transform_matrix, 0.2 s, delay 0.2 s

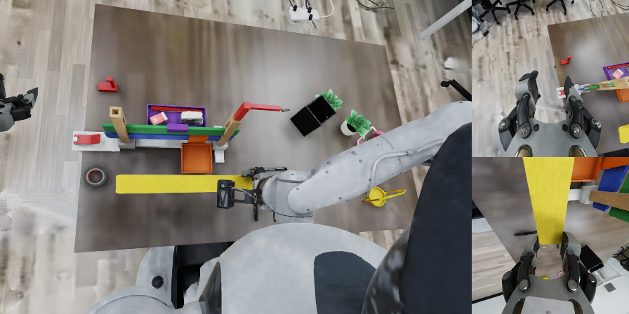R 249 -35 136, 26 8 -96, 96 -2 26, 44. L 434 490 270, 82 -16 -56, -19 -98 0, 47. Camera 141 208 875, 24 -26 -94, -6 -96 26
right matrix: 0.000 0.965 0.263 0.249 0.996 -0.023 0.084 -0.035 0.087 0.262 -0.961 0.136; gripper: 0.044
left matrix: 0.548 -0.187 0.816 0.434 -0.102 -0.982 -0.156 0.490 0.830 0.002 -0.557 0.270; gripper: 0.047

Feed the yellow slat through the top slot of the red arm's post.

right matrix: -0.051 0.940 0.336 0.286 0.990 0.004 0.139 -0.069 0.130 0.340 -0.931 0.156; gripper: 0.000
left matrix: 0.549 -0.185 0.815 0.434 -0.102 -0.983 -0.155 0.490 0.830 0.002 -0.558 0.270
